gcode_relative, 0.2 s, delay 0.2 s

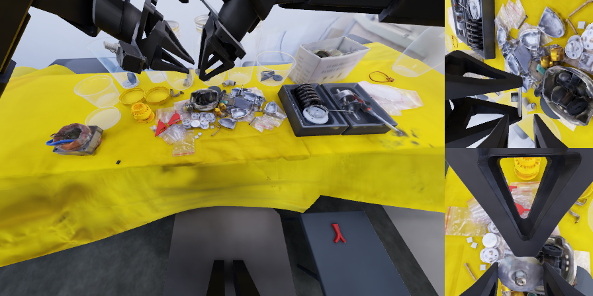R 514 70 129, -11 63 -77, 99 17 0, 37. L 511 104 145, 14 -74 -65, -12 64 -76, 20. Base. Camera 215 26 289, 50 0 -87, 0 -100 -1

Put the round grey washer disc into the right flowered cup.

T1 G91 G1 X0.0 Y0.0 Z0.0 A0.0 B0.0 C0.0 S31.4
T2 G91 G1 X0.7 Y-4.7 Z-2.8 A-0.1 B-0.1 C-0.1 S21.0
